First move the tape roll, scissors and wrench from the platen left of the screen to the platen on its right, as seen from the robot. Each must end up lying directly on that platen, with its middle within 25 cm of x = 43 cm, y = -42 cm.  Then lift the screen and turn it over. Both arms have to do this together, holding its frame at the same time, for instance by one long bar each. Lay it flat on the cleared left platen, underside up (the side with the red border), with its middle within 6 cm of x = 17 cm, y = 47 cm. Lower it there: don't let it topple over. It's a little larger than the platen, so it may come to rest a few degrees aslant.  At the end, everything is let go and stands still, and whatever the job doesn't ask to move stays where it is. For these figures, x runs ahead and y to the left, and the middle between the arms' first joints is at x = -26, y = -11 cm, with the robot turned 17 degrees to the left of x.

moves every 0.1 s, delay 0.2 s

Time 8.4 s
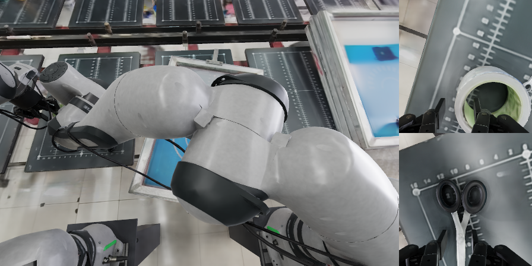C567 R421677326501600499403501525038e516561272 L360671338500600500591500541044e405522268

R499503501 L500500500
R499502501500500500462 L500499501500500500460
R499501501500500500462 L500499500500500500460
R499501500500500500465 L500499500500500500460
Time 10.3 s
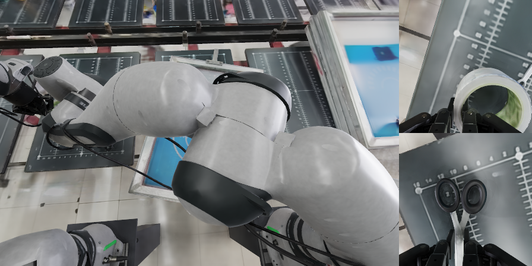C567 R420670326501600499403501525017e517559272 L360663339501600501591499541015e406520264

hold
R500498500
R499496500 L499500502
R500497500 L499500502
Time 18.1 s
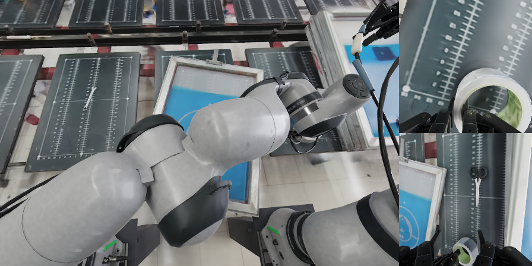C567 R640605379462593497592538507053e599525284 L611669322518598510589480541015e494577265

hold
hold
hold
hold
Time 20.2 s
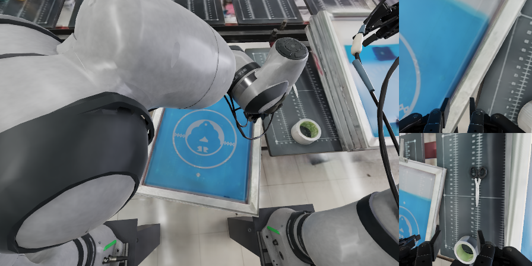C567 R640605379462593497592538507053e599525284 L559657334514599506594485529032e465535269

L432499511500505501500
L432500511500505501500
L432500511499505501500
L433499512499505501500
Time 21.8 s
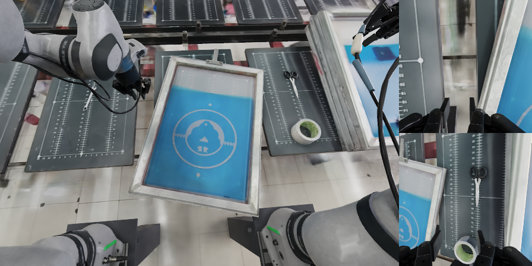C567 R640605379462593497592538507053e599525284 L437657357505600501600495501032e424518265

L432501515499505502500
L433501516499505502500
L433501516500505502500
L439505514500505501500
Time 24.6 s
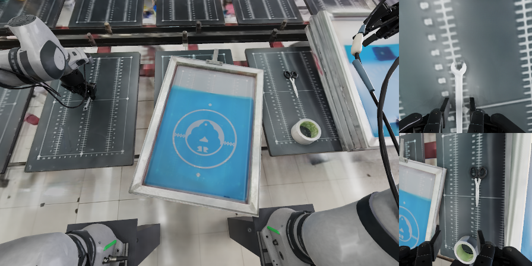C567 R640605379462593497592538507053e599525284 L386678368501600500599499488024e407534282

L498503499500499500480
L499501499500500500489
L499500499500500500491
L499500499500500500491
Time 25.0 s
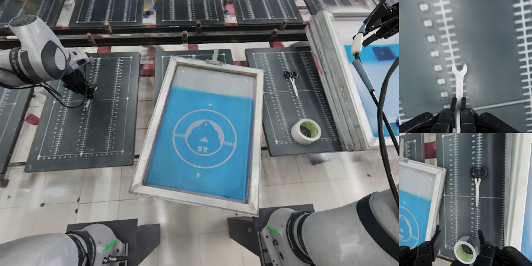C567 R640605379462593497592538507053e599525284 L386678368501600500599499488009e407534282

L500500499500500500491
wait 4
L500491500
L500483500
L500476500
L500477500
L501489500
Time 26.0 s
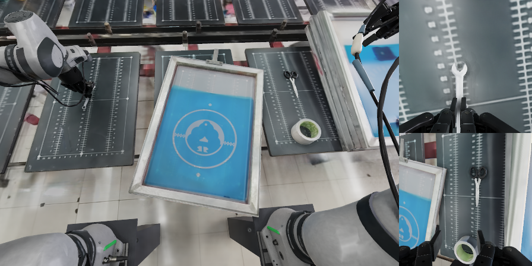C567 R640605379462593497592538507053e599525284 L386671368500600500599500488009e408531280

L501498500
L501502500
hold
hold
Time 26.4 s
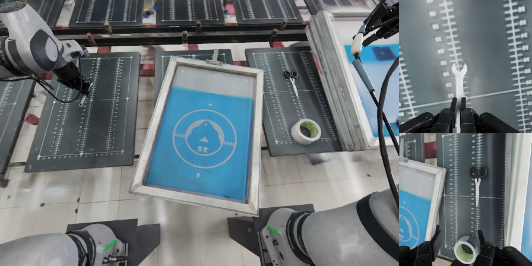C567 R640605379462593497592538507053e599525284 L386669368500600500599500488009e409529278

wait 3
L500490501
L501480501
L512471505
L522471510500501500491
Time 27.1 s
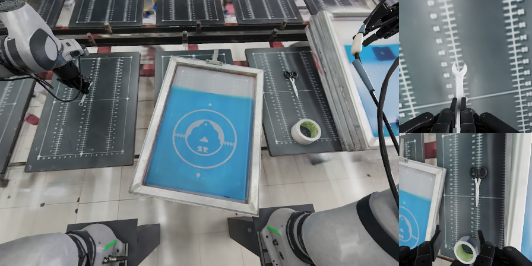C567 R640605379462593497592538507053e599525284 L386664369501600500599499488009e410528277

L538483519500502500491
L546492524500502500491
L554499529500502500491
L557500532500503500491
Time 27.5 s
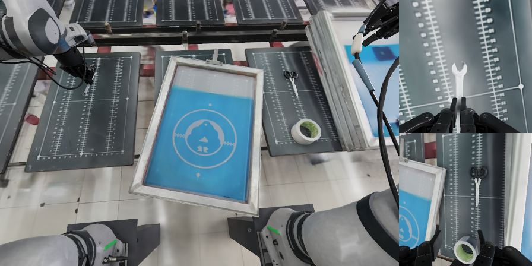C567 R640605379462593497592538507053e599525284 L400657376502600501599499486009e414527276

L561500528500503500491
L563500522501502500491
L565500511501502500491
L566500504501502500491
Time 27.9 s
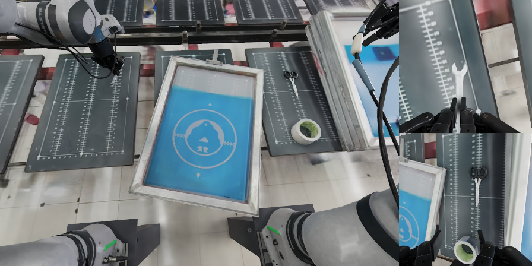C567 R640605379462593497592538507053e599525284 L431657387503600502598497481009e423532282

L566500496500503501491
L566500492501503501491
L565501485501502500491
L563501481501502500491
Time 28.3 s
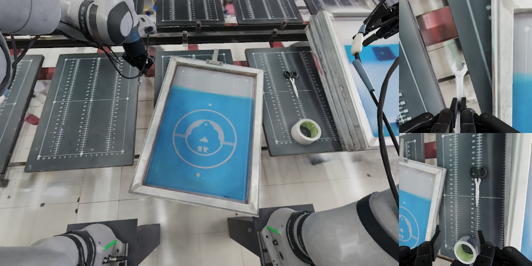C567 R640605379462593497592538507053e599525284 L457657386503600502597497477009e430533283

L561500476501503500491
L562498476
L562499476501502500491
L562500477501503500491
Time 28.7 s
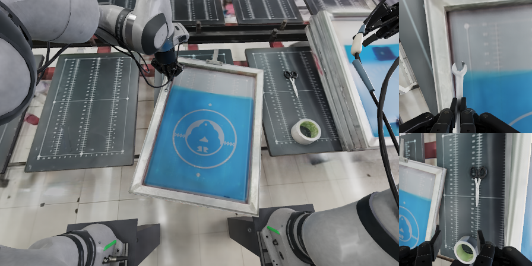C567 R640605379462593497592538507053e599525284 L488657375505600503596496472009e441532280

L563501477501503500491
L563501478501502500491
L563501478501502500491
L562500478501503500491
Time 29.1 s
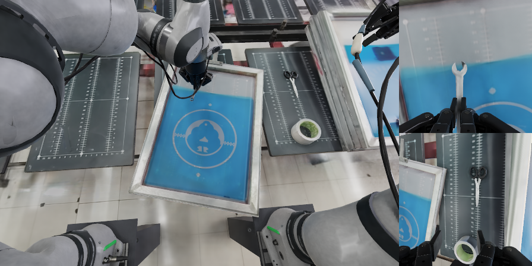C567 R640605379462593497592538507053e599525284 L512657366506600504595495469009e449533278

L563500478501503500491
L563501478501502500491
L563501479501502501491
L564501479501503501491
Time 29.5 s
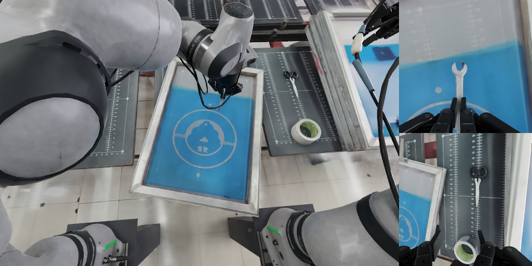C567 R640605379462593497592538507053e599525284 L543657354507600504593495464009e461539277

L564500479501503500491
L564500479
L562503480501502500491
L562505480501503500491
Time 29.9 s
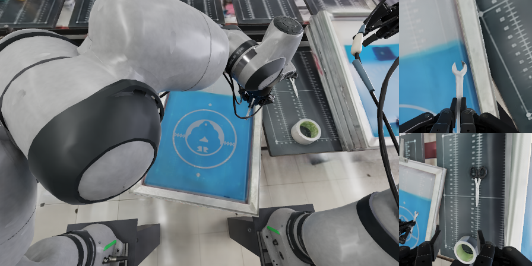C567 R640605379462593497592538507053e599525284 L570657344509600505591494460009e474551275

L553514483
L544520487501502500491
L527526495
L516528498
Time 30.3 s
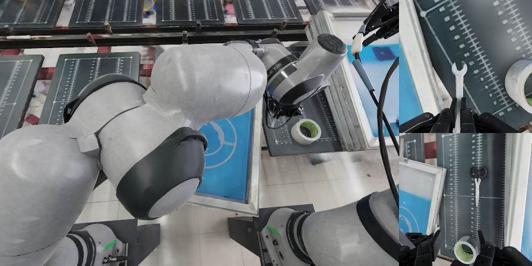C567 R640605379462593497592538507053e599525284 L591664336510599505590493456009e485566273

L504523501
L502516501
L501509501
L501507501
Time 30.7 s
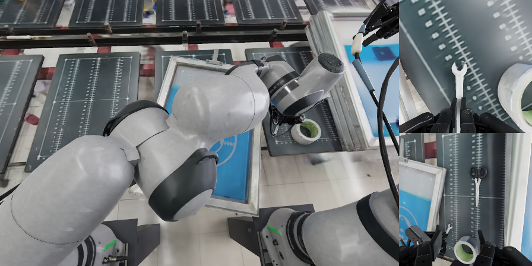C567 R640605379462593497592538507053e599525284 L593673336509599504590493456009e488576272

L501504501
hold
hold
hold
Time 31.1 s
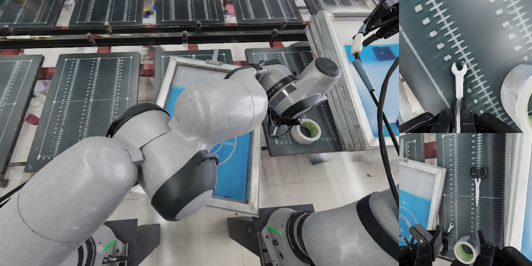C567 R640605379462593497592538507053e599525284 L594674336510599505590493457009e489578272

hold
hold
hold
hold
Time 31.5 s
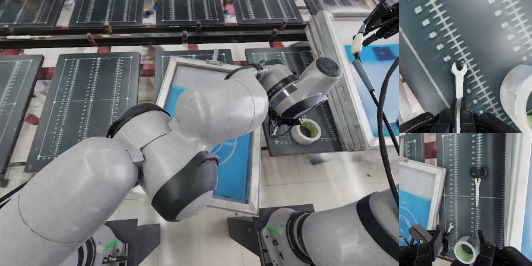C567 R640605379462593497592538507053e599525284 L594674336509599505590494456009e489578272

hold
L500500500501500500515
L500499499500500500515
L500499499500500500515
L499500500500500500506
L499491500
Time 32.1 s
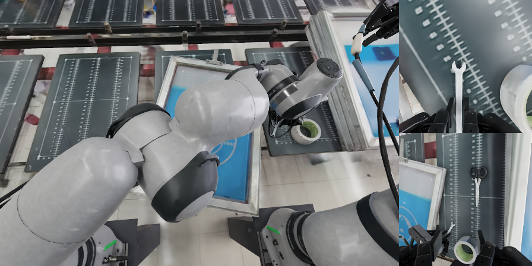C567 R640605379462593497592538507053e599525284 L594674336509599506590494456024e489577272

L500481500
R495505493 L494468500
R490510485500501498500 L488465499499499501500
R483517476501502496500 L470471501499498501529
